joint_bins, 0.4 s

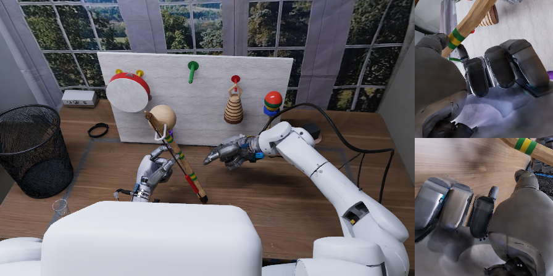R joints -21 -42 -40 -99 23 -42 38, 537 -34 153, -44 81 -39, -67 0 74, 36, tips -47 -145 227, -43 -190 227, -17 -149 123, 4 -150 118, 19 -160 112. L joints 27 43 85 -78 -35 -67 43, 503 54 239, 20 -91 37, 97 14 -17, 14, tips -65 148 221, -65 173 222, -34 144 125, -13 145 122, 3 153 114. Camera -144 -37 954, 71 0 -71, 0 -100 0

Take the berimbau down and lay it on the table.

128 128 128 128 128 128 128 104 128 128 128 128 128 128 128 128 128 128 128 128 128 128 128 153 102 109 108 67 147 130 0 128 128 128 128 128 128 128 128 128 128 128 128 128 128 128
